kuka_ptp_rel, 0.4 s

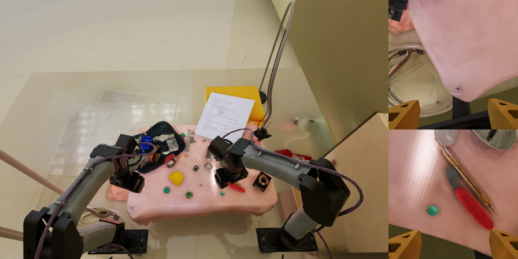R joints 44 94 65 -60 0 20, 203 -110 73, 1 0 -100, 42 -91 0, 54. L joints -13 71 51 -70 0 6, 178 270 101, 0 1 -100, -33 -95 0, 55. Camera -114 20 894, 57 1 -82, -1 -100 -1

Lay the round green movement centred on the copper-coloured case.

R: PTP_REL {A1 6.74, A2 6.46, A3 7.44, A4 -0.75, A5 -0.05, A6 4.21}
R: GRIP(50.4)
L: GRIP(54.9)
